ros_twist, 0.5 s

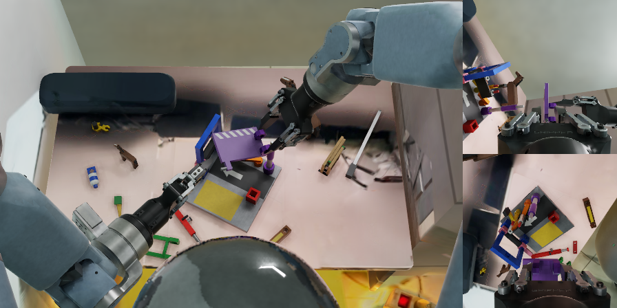R 486 -110 249, -5 47 -88, -98 -20 -6, 42. L 441 2 267, 68 -69 -24, 2 -32 95, 22. Camera 5 8 1215, 43 -5 -90, -11 -99 0

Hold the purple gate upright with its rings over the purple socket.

right_twist: {linear: {x: -0.001, y: 0.000, z: 0.000}, angular: {x: 0.00, y: 0.00, z: 0.00}}
right_gripper: {position: 0.000}
left_twist: {linear: {x: 0.030, y: -0.030, z: -0.014}, angular: {x: 0.02, y: -0.02, z: -0.02}}
left_gripper: {position: 0.022}
